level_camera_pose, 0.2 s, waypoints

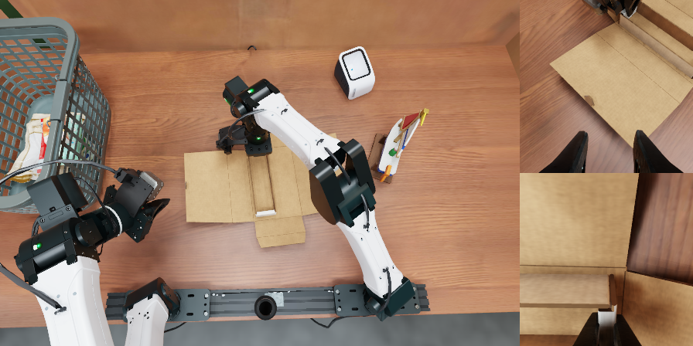R -9 764 334, -1 100 0, -13 0 99, 9. L -210 603 150, 44 71 55, 78 0 -62, 27. Camera 793, 0 95 33, 100 0 0
R498691333499600500487500599009 L447651288544571555578500438027

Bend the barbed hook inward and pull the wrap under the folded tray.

R498691333499600500487500599028 L448651288544570555578501437028
